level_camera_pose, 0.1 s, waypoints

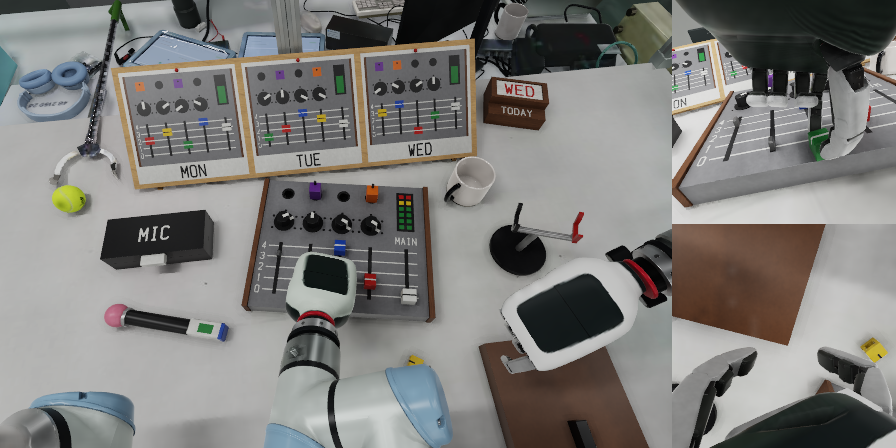R 307 629 89, 0 100 0, -93 0 -37, 51, tips 30 98 208, 31 162 208, 11 102 144, -14 105 142, -31 108 141. L -5 720 194, 0 100 0, -3 0 100, 25, tips -29 99 211, -31 138 211, -14 98 148, 10 103 143, 26 109 141. Camera 779, 0 89 46, 100 0 0
R577657272500600500407500463051t500500500i500500500m500500500r500500500l500500500 L499680298500600500497500600025t500500500i500500500m500500500r500500500l500500500

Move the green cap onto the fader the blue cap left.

R577657272501600500407500463053i500499500 L499680299500600500497500600011
